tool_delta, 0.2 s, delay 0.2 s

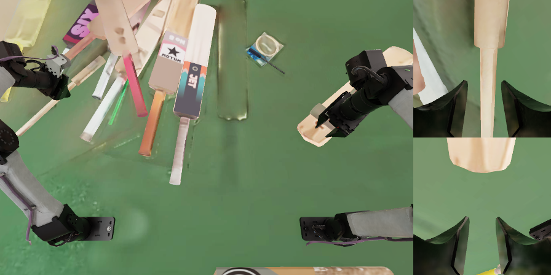R 363 588 231, 8 99 9, 66 1 -75, 35. L -566 709 442, 18 86 48, 79 16 -59, 45. Camera 731, 0 95 33, 100 0 0

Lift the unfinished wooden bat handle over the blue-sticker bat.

R490496506497509505501 L500500500500500500499
